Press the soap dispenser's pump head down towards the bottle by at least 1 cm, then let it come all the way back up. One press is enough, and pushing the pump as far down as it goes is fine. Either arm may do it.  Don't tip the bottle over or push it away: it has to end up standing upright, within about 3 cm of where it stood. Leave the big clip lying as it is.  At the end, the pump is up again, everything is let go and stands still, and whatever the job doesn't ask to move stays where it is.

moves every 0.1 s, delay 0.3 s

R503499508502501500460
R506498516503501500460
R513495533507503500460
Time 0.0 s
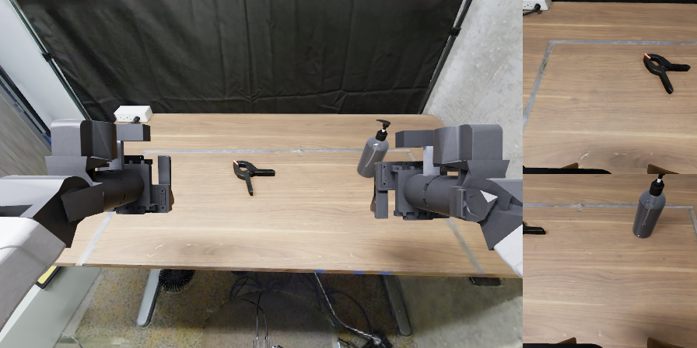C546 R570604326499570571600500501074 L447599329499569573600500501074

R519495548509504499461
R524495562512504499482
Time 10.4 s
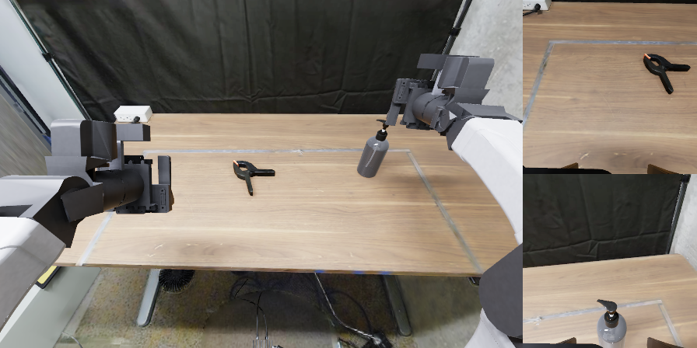C546 R593588384514536592599501484074 L447599329499569573600500501074

done
